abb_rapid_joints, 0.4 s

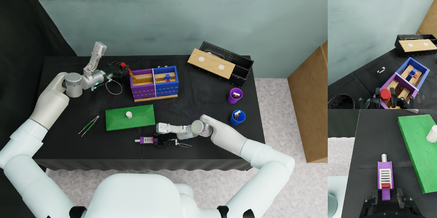R joints 56 47 -91 -95 39 9 33, 345 -5 36, 1 77 -64, 100 0 0, 37. L joints -71 49 75 -78 -80 26 -15, 623 140 250, 61 -63 -47, -63 -75 18, 19. Camera 46 -43 1177, 37 0 -93, 0 -100 -1
T_ROB_R: MoveAbsJ [56.3,47.1,-91.1,-95.1,38.5,9.1,32.5], vmax, fine, tool0;
T_ROB_R: g_MoveTo 37.4;
T_ROB_L: MoveAbsJ [-71.4,48.7,75.2,-77.9,-80.2,26.1,-15.0], vmax, fine, tool0;
T_ROB_L: g_MoveTo 18.7;

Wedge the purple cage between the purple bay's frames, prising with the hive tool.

T_ROB_R: MoveAbsJ [54.6,44.8,-92.0,-91.6,37.4,7.1,31.8], vmax, fine, tool0;
T_ROB_R: g_MoveTo 38.0;
T_ROB_L: g_MoveTo 0.0;
